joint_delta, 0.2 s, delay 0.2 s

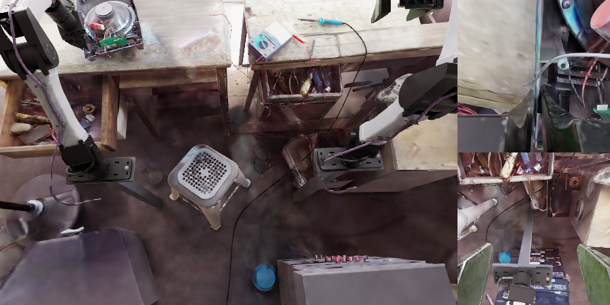R joints -10 86 110 -87 -6 -10, 281 -441 310, 47 2 -88, 3 -100 -1, 87. L joints 12 133 112 -54 -1 -5, 469 500 46, 25 7 -96, 29 -96 1, 6. Camera -248 -8 826, 33 -1 -94, -5 -100 -1

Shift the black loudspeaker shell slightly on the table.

L429403350521427282494
